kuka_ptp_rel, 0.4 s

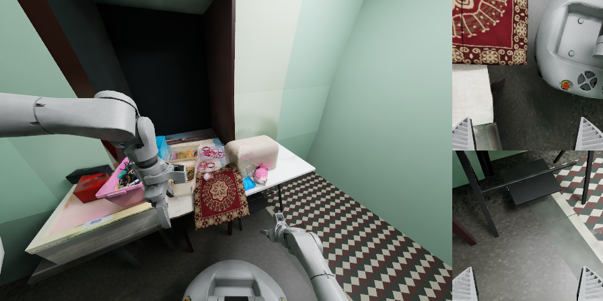R joints -67 0 0 -101 -1 -55 0, 429 -236 -200, 48 -2 -88, 0 -100 2, 119. L joints -77 74 127 -145 -54 78 -39, 335 259 185, 1 0 -100, -97 -25 -1, 118. Base. Camera 49 26 650, 83 2 -55, 1 -100 -2

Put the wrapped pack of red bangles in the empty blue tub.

L: GRIP(119.1)
SET_base({forward 18.0, left 7.3, turn_left -1.83})
